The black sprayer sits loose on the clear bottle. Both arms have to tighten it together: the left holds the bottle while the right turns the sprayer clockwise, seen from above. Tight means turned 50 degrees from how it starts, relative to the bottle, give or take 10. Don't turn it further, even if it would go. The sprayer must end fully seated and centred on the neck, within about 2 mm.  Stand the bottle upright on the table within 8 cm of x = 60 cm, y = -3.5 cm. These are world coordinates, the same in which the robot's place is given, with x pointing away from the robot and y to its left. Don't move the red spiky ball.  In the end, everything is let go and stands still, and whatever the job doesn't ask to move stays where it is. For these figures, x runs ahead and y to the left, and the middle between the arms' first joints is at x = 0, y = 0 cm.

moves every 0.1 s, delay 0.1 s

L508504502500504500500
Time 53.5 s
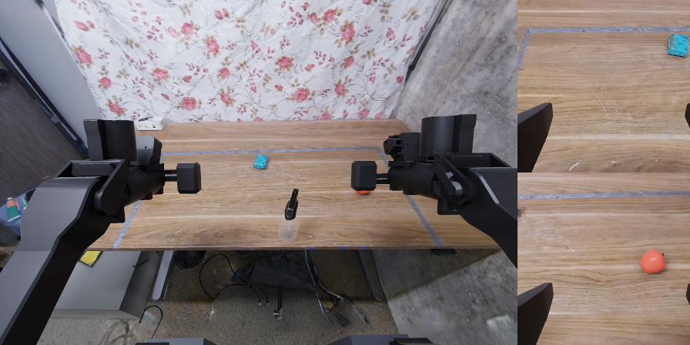C547 R571594340500565576600500499086 L446590337501562578600501499086

L531516505500514500500
L561532505499526500500
L585543498500537500500
L595549485501542499500
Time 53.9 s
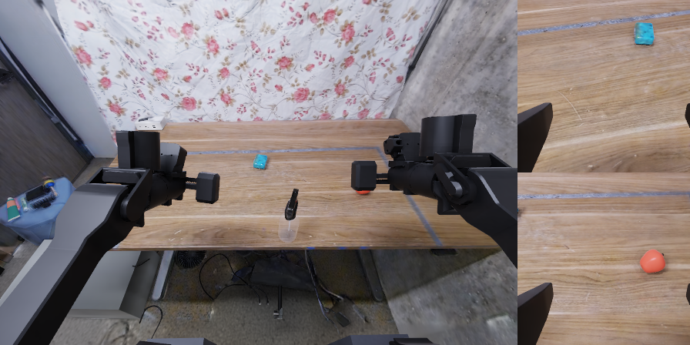C547 R571594340500565576600500499086 L462599338519563575597500475086

L595550470501543499500
L583547459501540499500
L564536459502532499500
L538522471501520499500
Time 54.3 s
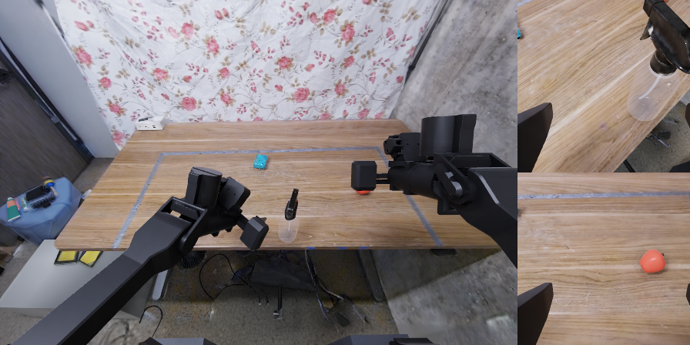C547 R571594340500565576600500499086 L497618325558561553568499426086

L515509487500508499500
L502502497
hold
hold
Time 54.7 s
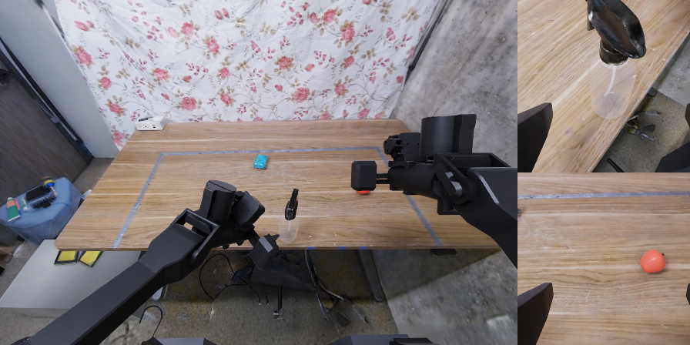C547 R571594340500565576600500499086 L503622320565561546559499419086

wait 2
L501502501
L502505502501500499500
L503509502502500497500
L504511503504500495500
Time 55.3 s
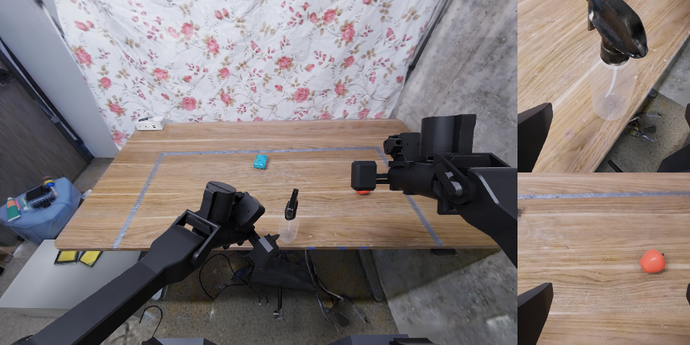C547 R571594340500565576600500499086 L504623321565559547559500419086

L504511503506500492500
L505510503507501491500
L504511503507500490500
L505511503508500489500
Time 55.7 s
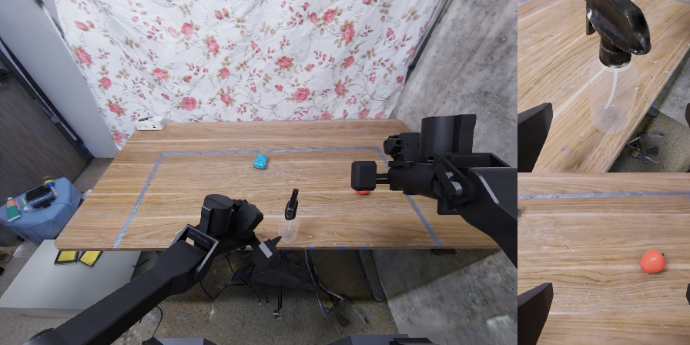C547 R571594340500565576600500499086 L506627322571548551558500419086

L504511503507500489500
L503509503507500491500
L502506502505500494500
L502506502503500495500
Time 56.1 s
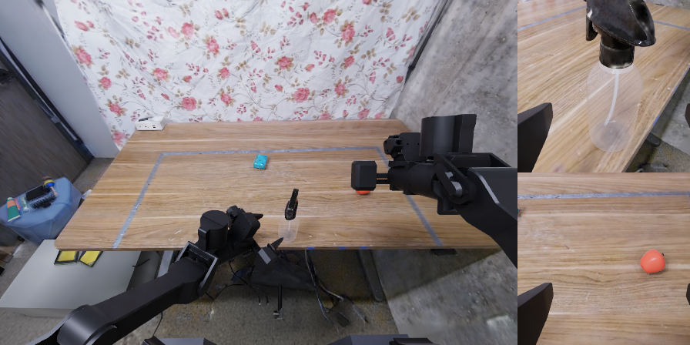C547 R571594340500565576600500499086 L507631323577532555558500419086

L503507502503500496500
L503508502503500496500
L501504501
L501503501
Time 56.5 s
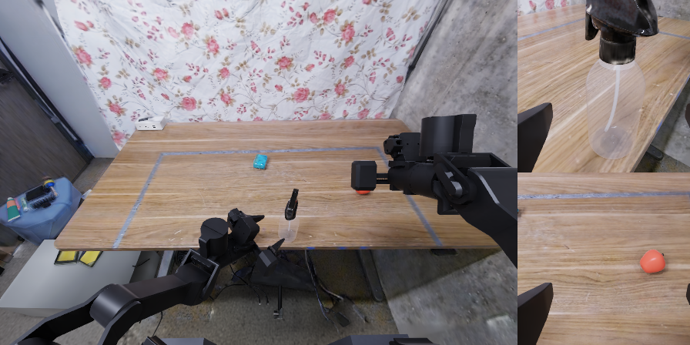C547 R571594340500565576600500499086 L508634324579526556558500419086

L501505501
L502506501
L502505501500500499500
L502504501
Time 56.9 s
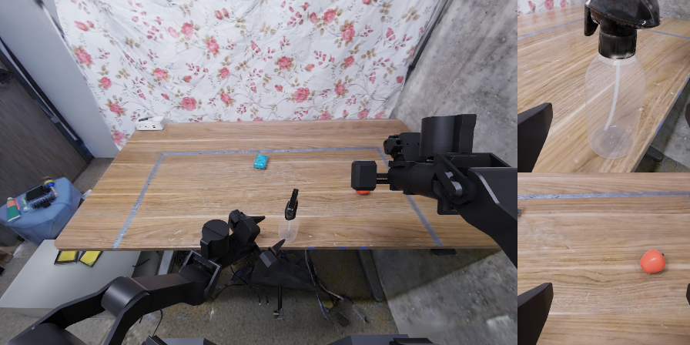C547 R571594340500565576600500499086 L509635324579525556558499419086

L501504501
L501504501
L501504501
L502504502
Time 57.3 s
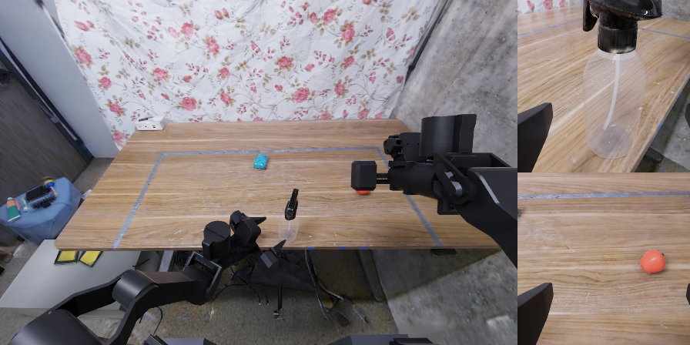C547 R571594340500565576600500499086 L510637324579525556558499418086

L501505501
L501503501
L501503501
L502505501
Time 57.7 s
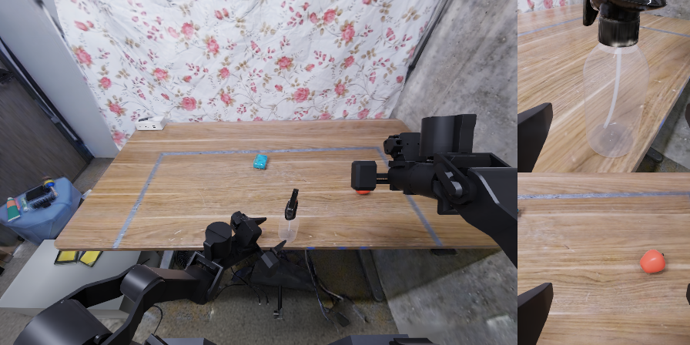C547 R571594340500565576600500499086 L510638325579525556558499418086

L502505502
L501503502
hold
hold
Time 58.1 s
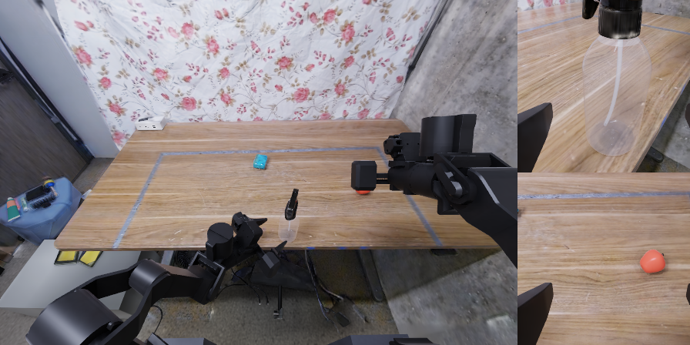C547 R571594340500565576600500499086 L510640325579525556558499419086

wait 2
R498500500 L502502501
R497501500500499501500 L503504502
R494501500500498501500 L506507504
R494501500499498500500 L508508505
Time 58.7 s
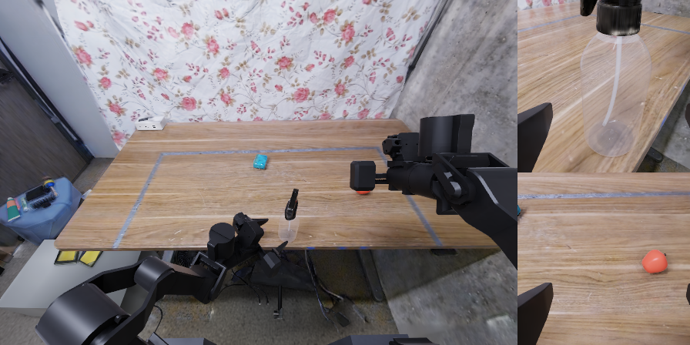C547 R570594340499565576600501500086 L511641326579525556558499418086

R492502500 L509509506
R493501501499498500500 L508509506501500499500
R492502501498498500500 L508508506
R493502501497499500500 L508508506
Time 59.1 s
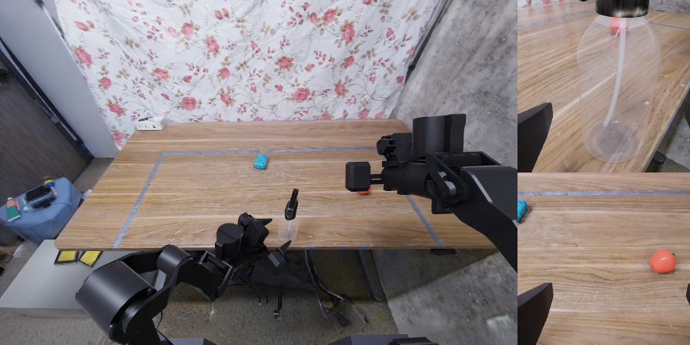C547 R567595340497566575600501503086 L515645328579524556558499419086

R492501500497499500500 L509508506
R493502500497499500500 L509508506
R493502500497499499500 L510507506
R492503500497499499500 L509507507
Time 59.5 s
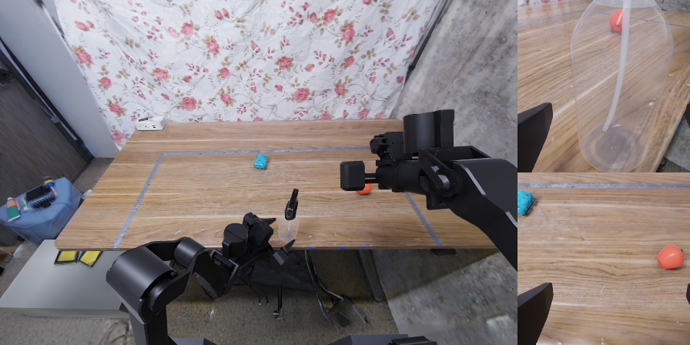C547 R564595340496569572600501505086 L518648330579524556558499418086

R493503500496499500500 L508506506
R493503500496499500500 L507505506
R492501501496499500500 L507504504500500499492
R493502500496500500500 L506503504500500499492
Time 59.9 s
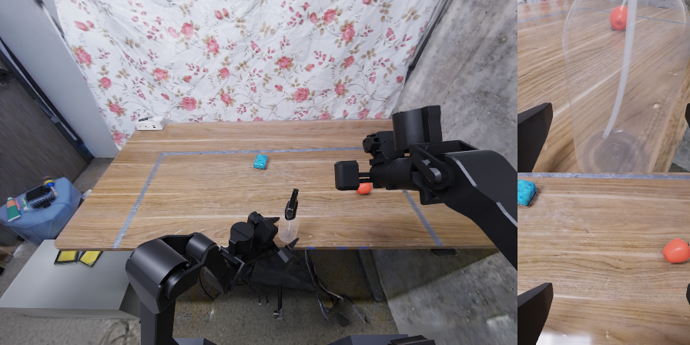C547 R561596340495573568600501506086 L521651332579524556558499418082

R493503500495500499500 L504501503500500500490
R493503500495500499500 L503501502500500500492
R493503500495500500500 L502501501500500500460
R493502500495500500500 L501500501500500500460
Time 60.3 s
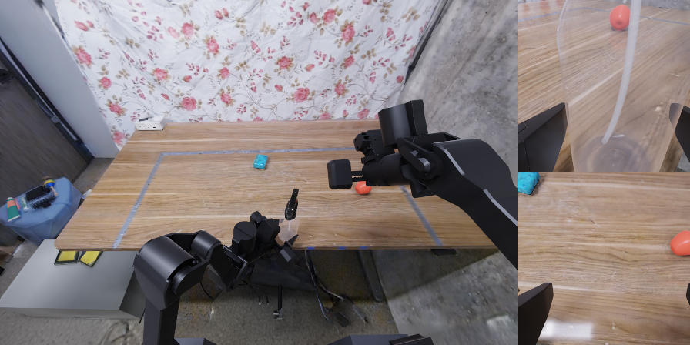C547 R558597340495578563600501507086 L523651333579523556558499418061

R493503500495499499500 L501500501500500500460
R493503501496500499500 L501500501500500500460
R493503500495500500500 L501499500500500500460
R493503500495500500500 L500500500500500500460
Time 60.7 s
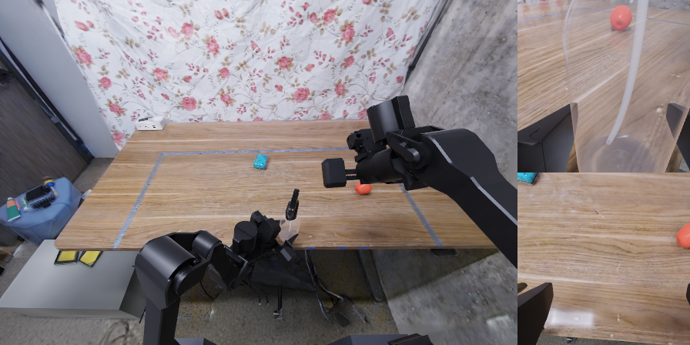C547 R555598341496581558600501507086 L523651334579523556558499418053

R493503500495500499500 L500498500
R493503501495500499500 L500495500
R493502500495500500500 L501492501500498500490
R493503500496500500500 L501491501
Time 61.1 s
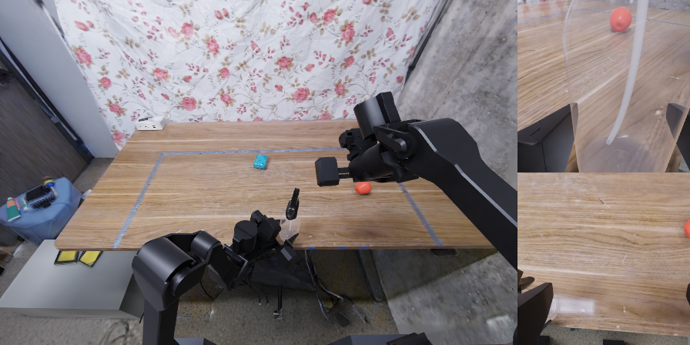C547 R552599341496585552600501507086 L523650334579523556558499419053

R493503500496500500500 L504490503501496500490
R493503501496500499500 L506490505500495500490
R494503500496500499500 L510492507500493500490
R493503500496499500500 L510495508500492500490
